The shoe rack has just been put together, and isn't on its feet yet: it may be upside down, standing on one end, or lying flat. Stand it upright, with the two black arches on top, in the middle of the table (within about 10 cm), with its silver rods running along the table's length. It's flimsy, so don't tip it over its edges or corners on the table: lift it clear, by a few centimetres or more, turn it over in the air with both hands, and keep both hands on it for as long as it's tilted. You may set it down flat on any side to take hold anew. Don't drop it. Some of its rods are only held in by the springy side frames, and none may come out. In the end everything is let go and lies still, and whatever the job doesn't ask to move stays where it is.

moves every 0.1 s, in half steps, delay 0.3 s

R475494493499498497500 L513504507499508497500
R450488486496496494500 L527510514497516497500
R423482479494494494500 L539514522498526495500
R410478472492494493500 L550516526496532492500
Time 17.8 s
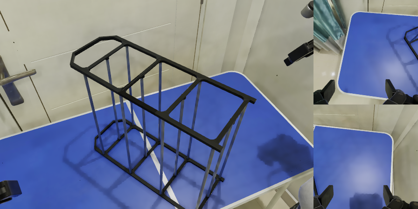C547 R605629417475589539586502551088e632568272 L418630303476589539587501550089e512580186

R406474471492494493500 L553516530498534489500
R436476477493498495500 L541512521499526491500
R438474478493498495494 L541512521501524492494
R432472476492498497494 L543512522501526492494
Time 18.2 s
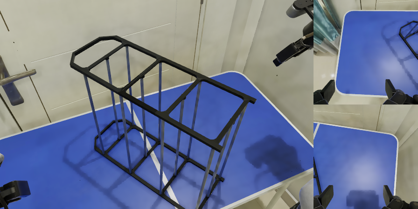C547 R592627415478590537584499554088e631568272 L423632306482590540592501539089e509579185

R418470473491496495495 L551514525501530490495
R437474480492498497500 L539510521501524492500
R435476481491498495500 L541510521501524492500
R430476481491498495500 L545512523501526492500
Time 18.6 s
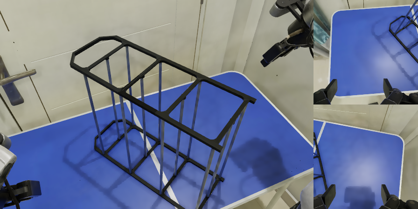C547 R582625411479591535583498556082e631567273 L428634309488590541596499529083e505578183

R417472477489496494500 L551514525501530490500
R436476483491496495500 L539512521501524492500
R434476483491496495500 L541512521501524492500
R430476481489498494500 L542512524503526492500
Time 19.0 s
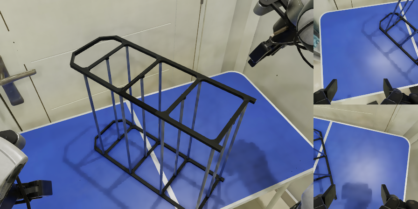C547 R570622408481593532581496559082e630566276 L434636312496590542599497517083e500578181

R417472477489498494500 L550514526503530491500
R434476483491498497500 L539510522503522492500
R430476483491498495494 L540510525505524493494
R426476482489498494494 L541512528506524494494
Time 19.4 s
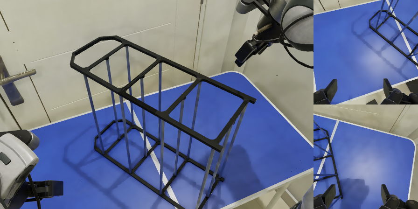C547 R561620405482594530579496561082e629563279 L439638314502591542600495507083e496577180

R414474478489496494500 L546514531507528492495
R432478482491498495500 L537512526506522494500
R430478483489498494500 L539512529506522494500
R426478480489498494500 L540512529506524494500
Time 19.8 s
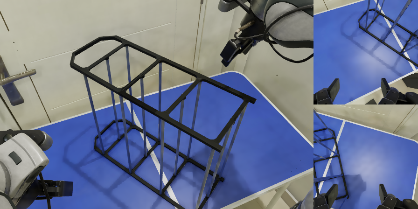C547 R551617403483595528578495563076e626561283 L445640317508590543600492496077e491575180

R414474478489496494500 L548514532509528493500
R432478482491498497500 L537510526506522494500
R428478483489498494496 L539512529509522493500
R424478481489498494500 L542512530509524493500
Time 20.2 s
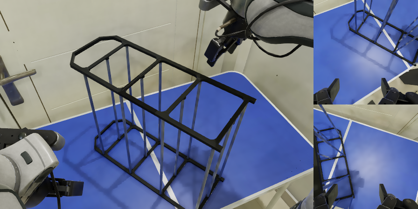C547 R540615400485596525576495565076e623558287 L450642320515589543598491485077e485574180

R413476477489496494500 L548516532509526493500e457480519
R430480481491498495500 L537512526508520494500e469484516
R428480481489496494500 L539514529508522494494
R424478481489496494500 L540516529508524494494
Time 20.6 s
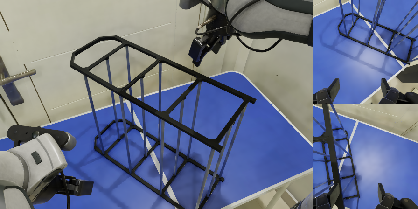C547 R529613397487596523574494567072e619555292 L456644323522587544596489475077e480572181

R411476476487496493500 L548518532511528493495
R430480481489498496500 L539514527508520494500
R426482482489498494500 L541514528509522493500
R422482481489498494500 L544514531511524493500
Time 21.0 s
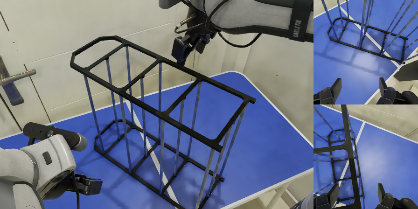C547 R519611394488597520572494570072e614553298 L462646326528585544592488464070e475570183

R411478476487496493500 L550518533513528492500
R430482481489498494500 L539514527510520495500
R426482482489496494494 L541518528510522495500
R423482483490496492494 L544518531513524494500
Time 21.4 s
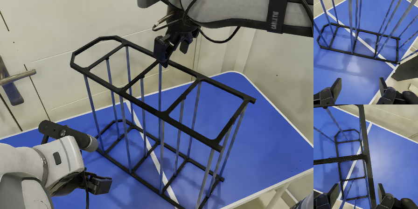C547 R506609391490598516569495572072e607552305 L469649330536583544587488452070e468568187

R412480479490496492495 L551520535515528493500
R431484486492498493500 L539516527511520493500
R428486489492496493500 L543520528511522493494e457480548
R425486490491496490500 L546520531515524495494e454480556
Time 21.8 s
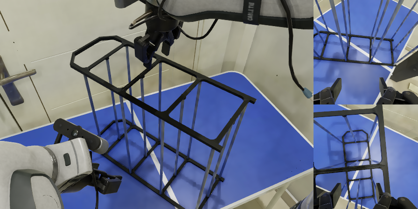C547 R497608387491599513567497574065e602551311 L474651333542580544581489443070e462566190

R417484487491494488500 L551522535517528493495
R407486486491494488500 L556526539517530493500
R409488488491494488500 L556526539517530493500
R418490492493494491500 L550522539517528493500
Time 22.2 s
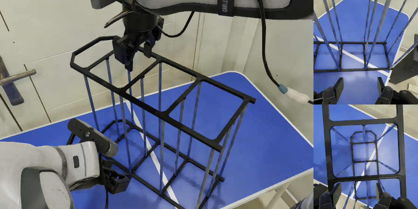C547 R486607384493599508564499577065e594552318 L481654336549576543574490433064e455564197

R437492499494496492500 L534514536515522495500
R451492501494498492494 L526510533514518497500
R460492500496498492494 L523508532512516496500
R466490500496498492500 L521506529512514496500
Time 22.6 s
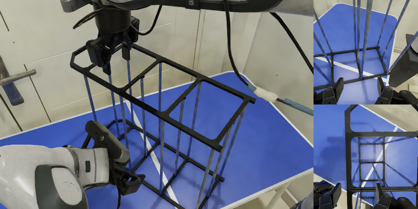C547 R474607381495600504561500580065e584555327 L489658340558571541563493423064e446563206

R470492500496500494500 L518504528511512498500e485492548
R474492501498500495500 L516504527510510497500e491492542
R478492503 L513502524509508499500
R480492501498500495500 L511504523507508498500
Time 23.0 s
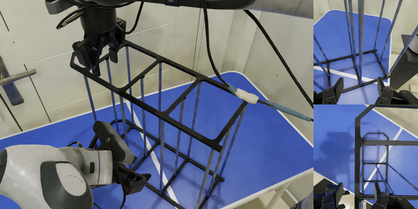C547 R468607380497600501559500581059e578557331 L493660342562567540557496418064e442562212

R481492500498500493500 L511504523507508498500
R485492501 L511502523507506498500
R489494502 L507500522507504498500
R494494504 L504496518
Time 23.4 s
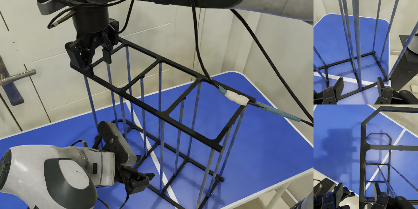C547 R465607379498600500558501581059e574559334 L495661343564566539554498416064e440562215

R501492504 L501496515
R502492505 L499494515
R505492504 L499494515
R505492504 L499494515
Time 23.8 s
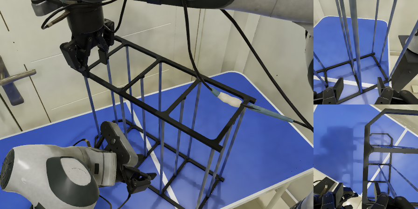C547 R463608379499600499558501582059e572561335 L496662344565565539552499415064e439562218

R505492504 L499494515
R505492504 L499494515
R503494503 L500496513
R503494503 L499498508
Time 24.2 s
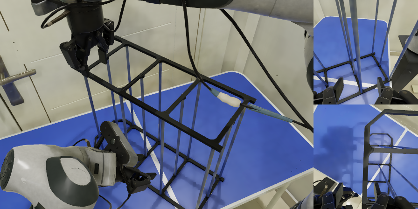C547 R463607379499600499558501582059e572561335 L496662344565565539552500415064e439562218

R503494503
R505494504
R505494504
R503494503
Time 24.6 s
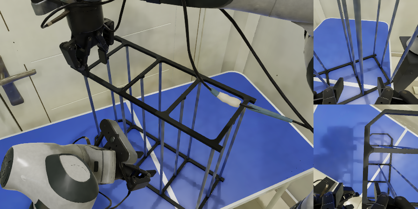C547 R463607379499600499558502582059e572561335 L496661346566564540552500415064e438562219

R501496503
R501496503
R501496503
R504496501
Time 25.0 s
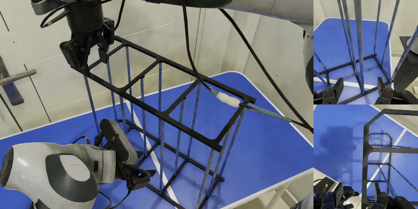C547 R463607379499600500558501581059e572561336 L496661346566564540552500415064e439562219

R504496501
R504496501
R504496501
R504496501
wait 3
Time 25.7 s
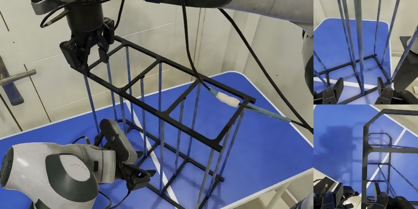C547 R464607379500600500558500581059e571561336 L496661346566564540552500415064e439562219

hold
hold
hold
hold
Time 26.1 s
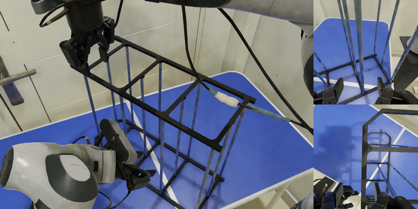C547 R464607379500600500559500581059e571561336 L496661346566564540552500415064e438562219

hold
R502528501 L521518512
R503552503 L537534522
R504570506 L549544528
R504574508 L547546530
R506554508 L528532523
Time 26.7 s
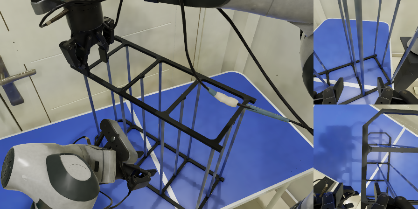C547 R464608379501600499558500581059e571562336 L497662347566563541553500415064e438561222

R508544507502502505490 L520524520499502504486
R509536505502502505490 L515518518499500502486e510494542
R509534503502502505493 L514516515500500500488
R512532502502502505500 L514516514
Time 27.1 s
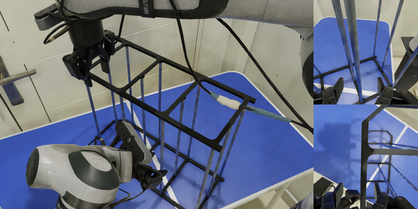C547 R463617380503600499558499581057e571562336 L504669350566564539552500414062e436561233

R512528502502502505500 L513514511
R512526502502502507500 L513512511
R514524503502502507500 L513512511
R515522501502502507500 L513510511
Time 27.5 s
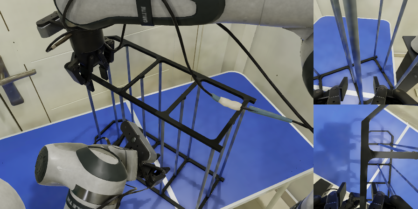C547 R463622380503600499558499581049e571561336 L506671352566564539552500414050e437561240

R515518501 L510508508
R513512500501502504460 L506504506500500500460
R513508500501502504460 L501500503500500500460
R513506500500502506460 L499498502501500498460
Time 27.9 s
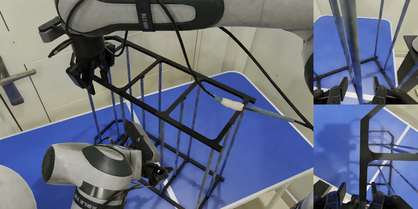C547 R463624380502600499558499581049e572561336 L508673353566565539551500414050e437561243

R513504500500502506464 L500498500501500498462
R511504500500502506474 L500498500501500498472
R509504499500500506485 L502498501501500498481
R510506497501500504487 L502496501501500498490
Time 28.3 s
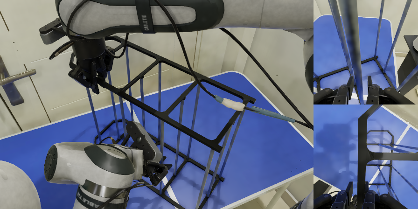C547 R463625380503600500558499581014e572561336 L508674354565565539551500414019e437561244

R510506495501500504487 L500496500501500498491
R510506495501500504487 L500496500501500498491
R510506495 L500496500501500498491
R510506495
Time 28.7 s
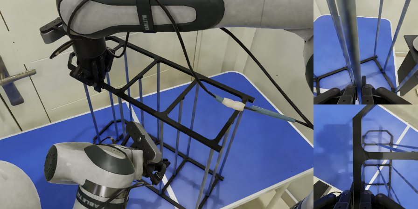C547 R463625381502600500559499581013e572561336 L508674354565565539551500414009e437561244

R510506495
R510506495
R512506496
R512506496
R510506495
R510506495
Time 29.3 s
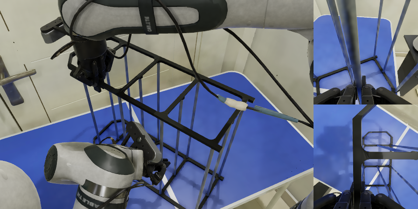C547 R463625381500600501559499581013e573560335 L508674354565565539551500414009e437561244

R508506494
R508506494
R508506494
R508506494
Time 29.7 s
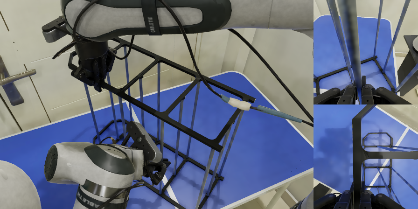C547 R463625381499600501559500581013e575559334 L509674354566565539551500414009e437561244

R508506494
R508506494
R508506494
R508506494
R508506496
R508506496
R508506496 L499498504
R508506496 L499498504
R508490496 L499482504
R508474496 L499466504
R509446499 L499436504
R509422499 L500412506
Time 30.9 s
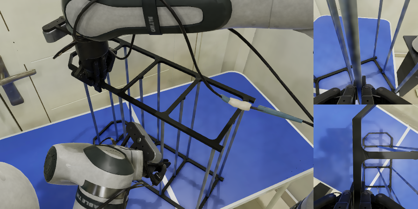C547 R463625380499600501559500581013e575559334 L509673353566564539551499414009e437561242

R506408500 L499398508
R504406499 L499394508
R501436498498498495490 L500424506
R498468499496498492490 L498454506
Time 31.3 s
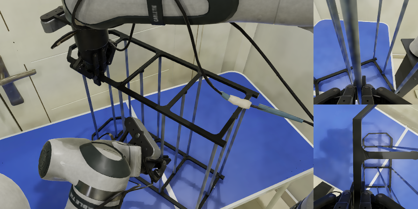C547 R464615380497600501559501581013e575559333 L509664353567563539550500413009e439560236

R497496501496500492490 L500478506497494501491
R497510501495500490490 L502490507496496501491
R499512502497500490490 L502492505495496502491
R500510500497500490490 L502492507
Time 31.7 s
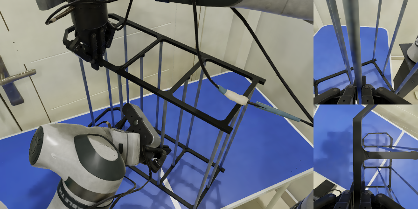C547 R464605380496600502559501581013e575559333 L508655353567563539550501413009e441559228

R500508500497500490490 L502492507
R500508500497500490490 L502492507
R500508500497500490490 L502492507
R500508500497500490490 L502492507
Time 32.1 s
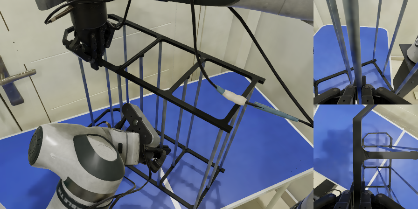C547 R464606380496600501559501581013e574559334 L508656353567563539550501413009e441559228

R500508500499500491490 L502492507
R502508501499500491490 L502492507
R502508501499500491490 L504492508
R506492494501498496490 L505484510500494506491
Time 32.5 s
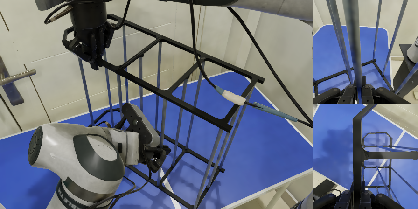C547 R464606380496600501558502581013e574559334 L508656353567563539550500414009e441559228

R511476487504494499490 L506476513503490510491
R521450478509490505490 L506462519507486517491
R530432470511486510490 L507454522512482521491
R530436468510488512490 L508458520510482520491
R537436469511488517490 L508460520511482523491
R541436468512486519490 L505462521510480525491
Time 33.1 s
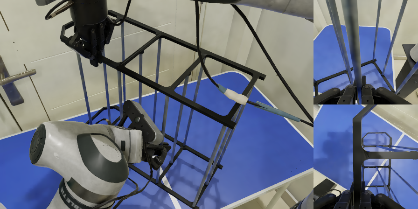C547 R465599379493600503555501584013e577558331 L508652355562565544554506416009e443558225

R546434468513484522490 L505462523511478527491
R555436466514482526490 L504468529514474531491
R563440467515480529490 L502474535515472535491
R556460475513484524490 L503486533511476529491
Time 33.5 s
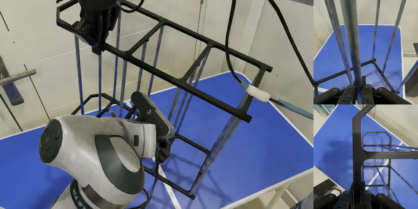C547 R470585373481598509546501589013e589553321 L508644357549568554560518422009e451556220

R560470481514484526490 L502492535511476529491
R562476482514482526490 L501498539510474531491
R563480484513480528490 L498500542512472532491
R566482488513480528490 L500500542512472532491
